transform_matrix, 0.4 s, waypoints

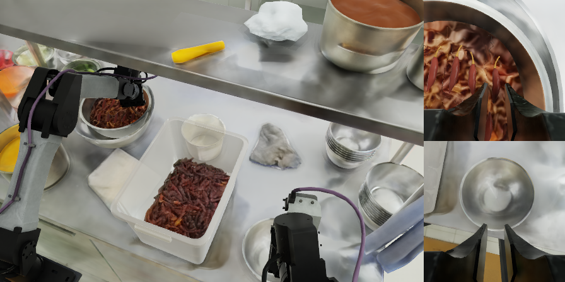R 221 -202 207, 71 16 -69, 21 -98 0, 21. L 597 391 78, 62 35 -70, 48 -88 -1, 21. Camera -61 -153 872, 58 23 -78, 37 -93 0
right matrix: 0.671 0.213 0.710 0.221 0.144 -0.977 0.157 -0.202 0.727 -0.003 -0.687 0.207; gripper: 0.021
left matrix: 0.622 0.480 0.619 0.597 0.332 -0.877 0.347 0.391 0.710 -0.011 -0.705 0.078; gripper: 0.021

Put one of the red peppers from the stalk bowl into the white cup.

right matrix: 0.669 0.208 0.714 0.221 0.142 -0.978 0.151 -0.202 0.730 0.000 -0.684 0.206; gripper: 0.022
left matrix: 0.620 0.484 0.618 0.597 0.334 -0.875 0.350 0.389 0.710 -0.011 -0.704 0.078; gripper: 0.006
